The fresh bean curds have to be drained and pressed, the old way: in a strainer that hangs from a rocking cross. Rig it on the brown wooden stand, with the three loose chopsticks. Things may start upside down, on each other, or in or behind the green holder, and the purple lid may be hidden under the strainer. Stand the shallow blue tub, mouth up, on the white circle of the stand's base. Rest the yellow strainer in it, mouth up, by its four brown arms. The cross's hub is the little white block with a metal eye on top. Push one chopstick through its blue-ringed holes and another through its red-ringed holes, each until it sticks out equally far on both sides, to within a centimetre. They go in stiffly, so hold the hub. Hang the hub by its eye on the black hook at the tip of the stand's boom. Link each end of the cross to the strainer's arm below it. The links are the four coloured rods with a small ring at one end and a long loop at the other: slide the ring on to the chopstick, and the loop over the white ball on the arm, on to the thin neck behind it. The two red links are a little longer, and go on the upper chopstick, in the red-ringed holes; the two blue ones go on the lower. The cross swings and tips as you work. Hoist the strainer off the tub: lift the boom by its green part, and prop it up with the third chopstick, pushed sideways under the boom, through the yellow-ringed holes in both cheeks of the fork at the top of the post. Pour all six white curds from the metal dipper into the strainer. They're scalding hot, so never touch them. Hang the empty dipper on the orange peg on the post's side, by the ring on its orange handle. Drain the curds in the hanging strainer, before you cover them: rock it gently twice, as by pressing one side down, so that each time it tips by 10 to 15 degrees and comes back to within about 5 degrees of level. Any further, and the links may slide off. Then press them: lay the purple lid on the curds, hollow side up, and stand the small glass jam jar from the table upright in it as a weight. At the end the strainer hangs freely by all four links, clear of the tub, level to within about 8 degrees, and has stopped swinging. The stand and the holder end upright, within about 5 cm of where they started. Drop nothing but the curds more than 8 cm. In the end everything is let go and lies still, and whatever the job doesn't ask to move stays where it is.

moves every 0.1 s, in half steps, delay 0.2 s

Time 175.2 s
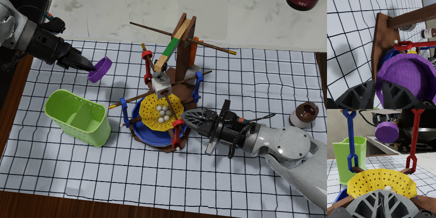C566 R510678326410515540540499591000e604632240 L454671356576564488558425469006e405592294

R487512509
R492510505
R498508502
R498506504
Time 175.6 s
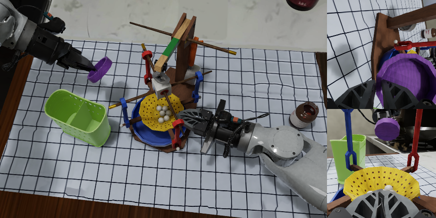C566 R508680328410515540540500591000e602634241 L454671356576564488558425469006e406592294

R492504505
R490504505
R490504505
R490506505
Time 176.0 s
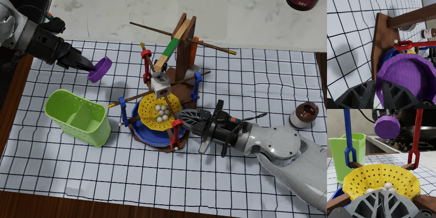C566 R507682328410515540540500591000e602635242 L454671356576564488558425469006e406592294

R490506505
R492506505
R492506505
R493506507
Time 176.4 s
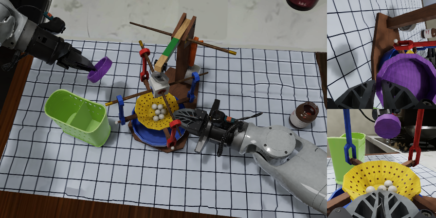C566 R505682329410515540540500591000e600636243 L454671356576564488558425469006e406592294

R490506505
R494504504
hold
hold
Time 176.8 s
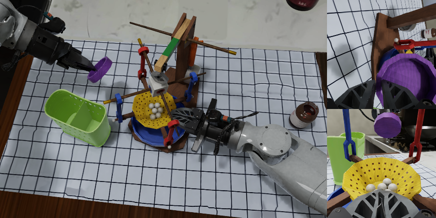C566 R503683330410515540540500591000e599638244 L454671356576564488558425469006e406592294

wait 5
R500502500
R496502500
hold
hold
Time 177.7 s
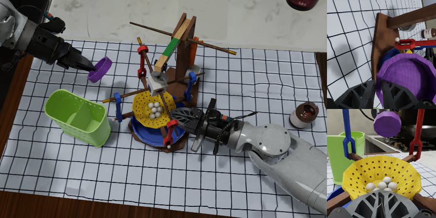C566 R503684330410515540541500591000e599638244 L454671356576564488558425469006e406592294

R504498500
R508496497
R512496497
R512494495
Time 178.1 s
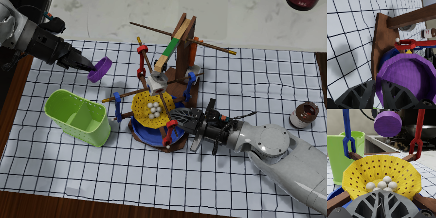C566 R503684330410515540540500591000e599638244 L454671356576564488558425469006e406592294

R510492495
R510492495
R510492495
R510492495
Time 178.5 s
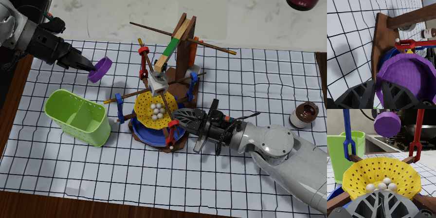C566 R505683329410516540540500591000e600637243 L454671356576564488558425469006e406592294

R510492495
R510492495
R510492495
R510492495
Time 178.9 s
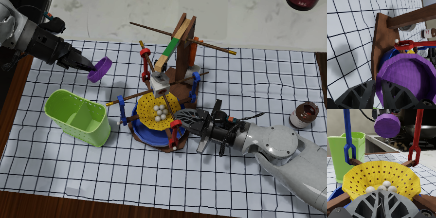C566 R506682329410516540540500591000e601635242 L454671356576564488558425469006e406592294

R508490497
R504488500
R500490500
R500494500
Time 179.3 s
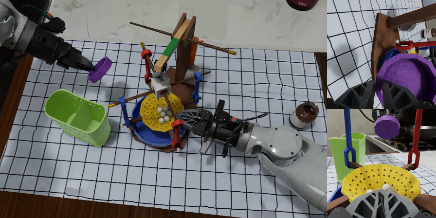C566 R508681328410516540541500591000e602634241 L454671356576564488558425469006e406592294

R502496500
R502496500
R502500500
R502504500
R496506502
R490506503
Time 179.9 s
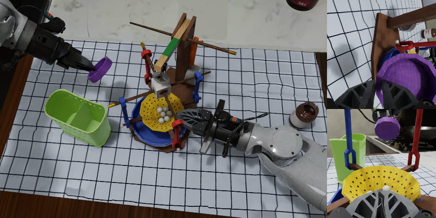C566 R508681328410515540540499591000e602634241 L454671356576564488558425469006e406592294

R486504503
R488506505
R488506505
R490506505
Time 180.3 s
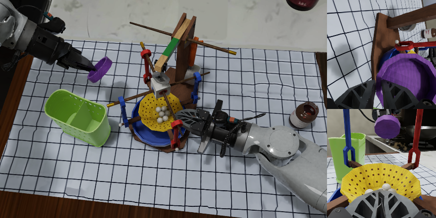C566 R506682328410515540541500591000e601635242 L454671356576564488558425469006e406592294

R490506505
R488506505
R492504503
R492504503
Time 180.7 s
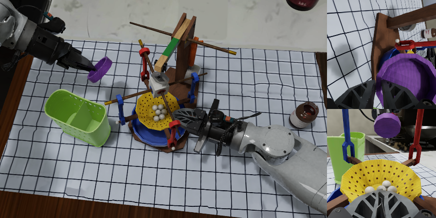C566 R504683329410515540541500591000e600637243 L454671356576564488558425469006e406592294

R492506505
R494504503
hold
hold
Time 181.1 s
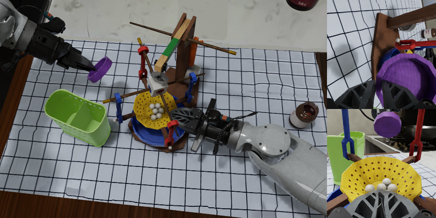C566 R503684330410515540540500591000e599638244 L454671356576564488558425469006e406592294

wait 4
R502500498
R506496496
R510494495
R512494495
R510494495
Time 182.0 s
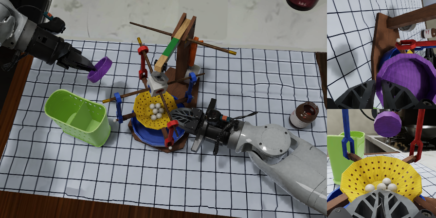C566 R503683330410515540540499591000e599637244 L454671356576564488558425469006e406592294

R510492495
R510492495 Le511490507
R510492495 Le513490507
R510492495 L494502499
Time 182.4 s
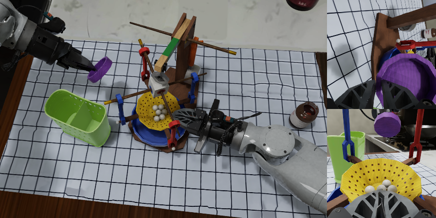C566 R505683329410516540541500591000e600636243 L455671356576564488558425469006e406592294

R510492495
R510490495
R510490495
R506488497
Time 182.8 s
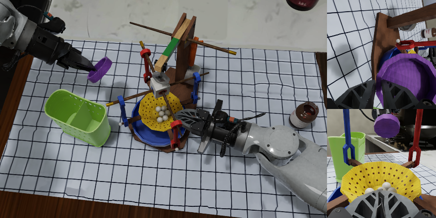C566 R507682328410516540541500591000e601635242 L454671356576564488558425468006e407591294

R504488498
R525480488 Le513492507
R550474478 Le513492507
R566478478500508500514 L519512484
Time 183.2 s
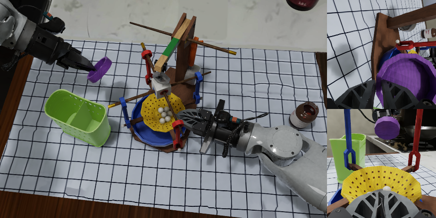C566 R509680327410515540540500592000e603633240 L454670356576564488558425469006e407591294

R567482480500518500506 L546516470
R561494485502528502505 L561512463
R555502489502534502500e518470452 L561510463
R551508490502534502509 L536504477
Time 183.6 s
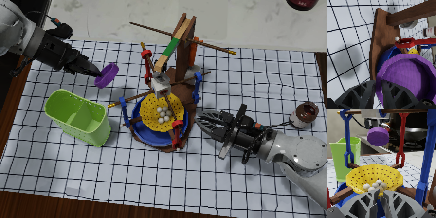C566 R521676325414515549549499587007e609625233 L460674352575565488559426469006e406588294

R549506490502536502507 L513498491
R549508490502536502509 L500498504
R547506488502534502506
R549508488502534502508
